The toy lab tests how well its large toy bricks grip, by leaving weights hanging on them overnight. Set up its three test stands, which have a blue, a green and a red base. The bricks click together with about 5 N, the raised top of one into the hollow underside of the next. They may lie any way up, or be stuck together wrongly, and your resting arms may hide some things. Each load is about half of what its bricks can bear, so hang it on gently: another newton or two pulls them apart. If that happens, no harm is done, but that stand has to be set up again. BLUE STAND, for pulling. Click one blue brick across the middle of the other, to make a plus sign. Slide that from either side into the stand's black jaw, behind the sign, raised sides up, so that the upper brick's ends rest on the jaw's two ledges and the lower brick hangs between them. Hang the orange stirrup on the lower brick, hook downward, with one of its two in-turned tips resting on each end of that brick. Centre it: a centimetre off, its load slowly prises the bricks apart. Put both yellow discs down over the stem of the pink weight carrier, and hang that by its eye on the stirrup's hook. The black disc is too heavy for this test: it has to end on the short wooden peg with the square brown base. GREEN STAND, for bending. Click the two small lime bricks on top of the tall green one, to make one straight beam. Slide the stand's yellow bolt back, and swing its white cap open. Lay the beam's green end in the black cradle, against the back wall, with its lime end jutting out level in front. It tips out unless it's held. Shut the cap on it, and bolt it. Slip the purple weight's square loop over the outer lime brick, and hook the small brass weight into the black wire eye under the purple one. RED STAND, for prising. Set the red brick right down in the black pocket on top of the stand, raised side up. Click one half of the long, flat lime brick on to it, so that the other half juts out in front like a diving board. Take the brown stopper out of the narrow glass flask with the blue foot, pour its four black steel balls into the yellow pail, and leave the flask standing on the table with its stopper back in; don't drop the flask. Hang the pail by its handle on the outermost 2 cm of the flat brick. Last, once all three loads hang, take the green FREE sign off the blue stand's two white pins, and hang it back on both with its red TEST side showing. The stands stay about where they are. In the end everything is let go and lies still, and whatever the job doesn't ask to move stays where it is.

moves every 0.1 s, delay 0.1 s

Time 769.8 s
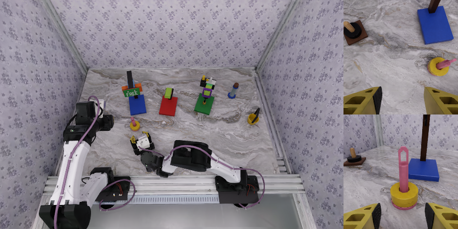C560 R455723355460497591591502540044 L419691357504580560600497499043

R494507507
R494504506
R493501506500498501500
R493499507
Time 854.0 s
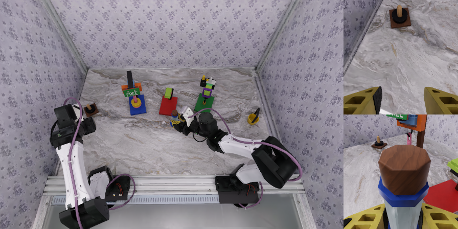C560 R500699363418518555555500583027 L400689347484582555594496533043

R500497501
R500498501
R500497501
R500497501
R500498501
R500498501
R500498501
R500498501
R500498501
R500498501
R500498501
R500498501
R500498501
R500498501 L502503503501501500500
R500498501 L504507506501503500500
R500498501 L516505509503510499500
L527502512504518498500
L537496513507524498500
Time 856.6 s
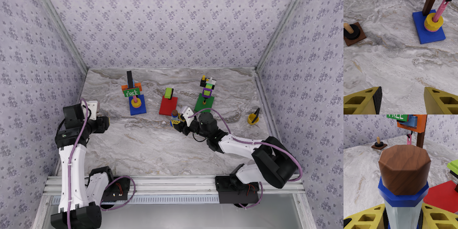C560 R500699363418518555555499583027 L418687354513577562599490491043

L546480522511529497500
L548477522512529496500
L549475522513530496500
L550475520514530495500
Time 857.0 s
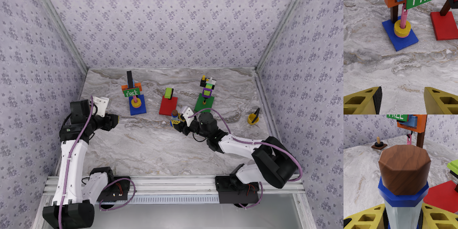C560 R500699363418518555555499583027 L432686360535573559592488462043

L551475518514530495500
L552475514515530494500
L554473511515530494500
L554474508515529493500
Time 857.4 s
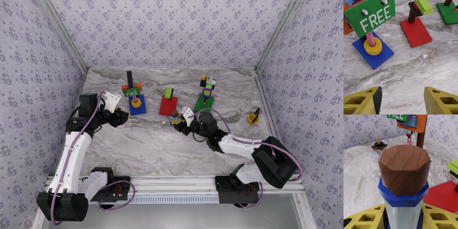C560 R500699363418518555555499583027 L446684364553567552577487438043

L554474506514529493500
L553475502514529492500
L553475500514530492500
L553476495514530491500
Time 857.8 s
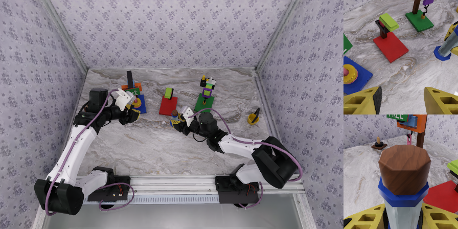C560 R500699363418518555555499583027 L461681366569560540557489419043

L553476493514530491500
L551477490514529491500
L546478489513526491500
L538480490511522492500
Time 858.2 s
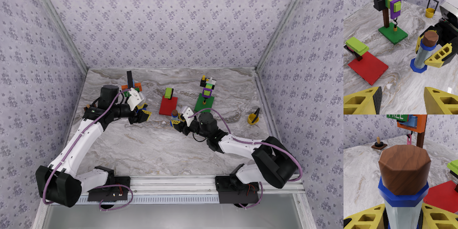C560 R500699363418518555555499583027 L476679364581553525534493406043

L530486491509517493500
L525491493507513494500
L521496493505511495500
L518501494503510496500
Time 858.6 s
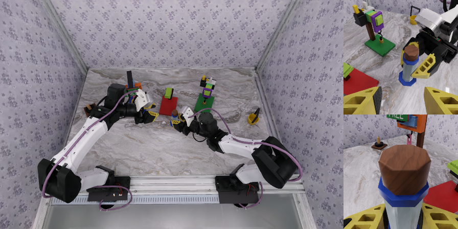C560 R500699363418518555555499583027 L483677362585549519523497403043

L515505494501509497500
L514507493500508498500
L511507493500507498500
L511506495500505499500
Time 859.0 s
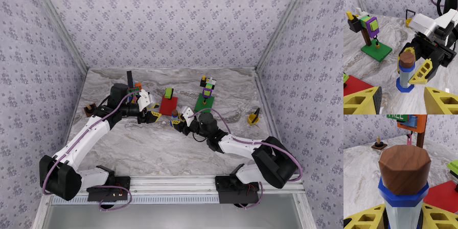C560 R500699363418518555555499583027 L486677362587547516519498402043

L512506498499503499500
L513506500499501500500
L510506501
L506506502
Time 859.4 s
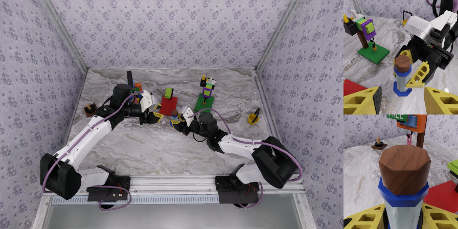C560 R500699363418518555555499583027 L489678361587547514517499401043

L504505502
L504505501
L503506500
L503505499
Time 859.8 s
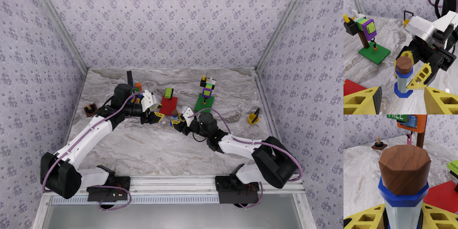C560 R500699363418518555555499583027 L489678362587547515518499402043

L502505499
L502505499
L502505499
L502505499
L502505499
L502505499
L502505499
L502504498
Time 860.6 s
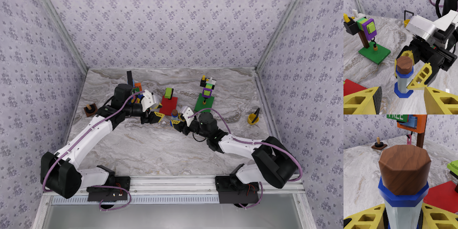C560 R500698363418518555555499583027 L489678362587547515518498402043

L502501498
L501500499
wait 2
L509503501
L517506503
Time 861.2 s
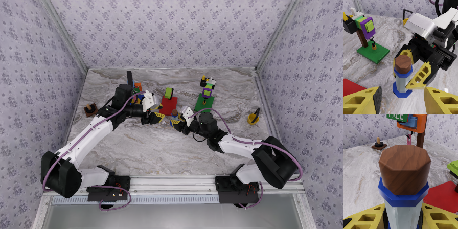C560 R500698363418518555555499583027 L490679362587547514517498402043

L523509505501500500500
L522510507
L514505508
L512502508502498499500
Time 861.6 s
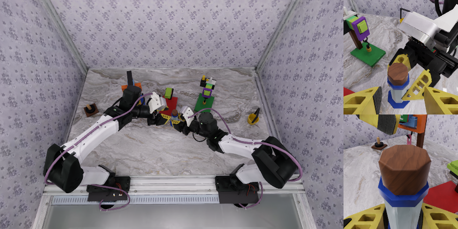C560 R500698363418518555555499583027 L496683362587548512515497401043

L510501507502498499500
L511502506
L508501505
L507501505
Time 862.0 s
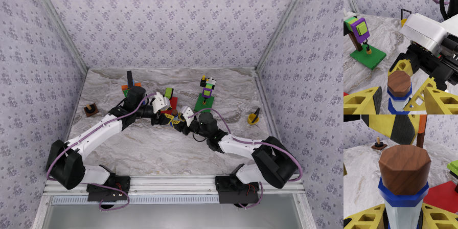C560 R500698363418518555555499583027 L500684363587548513516497401043

L507501505
L508501504
L509502504
L507501504
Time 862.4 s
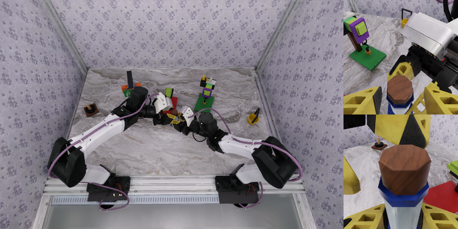C560 R500698363418518555555499583027 L502685364587548513516498401043

L505499504
L502498504
L501497503
L501498503
